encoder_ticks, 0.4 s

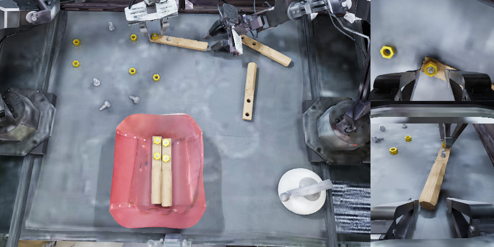R joints -58 29 26 92 49 -138, 289 -87 22, -9 84 -53, 100 10 -1, 40. L joints 40 34 -11 -1 66 -66, 306 83 36, -1 0 -100, 26 -97 0, 34. Camera -246 -27 831, 30 1 -95, 3 -100 0
1387,2378,2349,3092,2611,479,40,2501,2439,1921,2038,2804,1301,34

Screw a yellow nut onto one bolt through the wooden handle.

1387,2378,2349,3092,2611,479,39,2502,2438,1925,2038,2804,1299,35
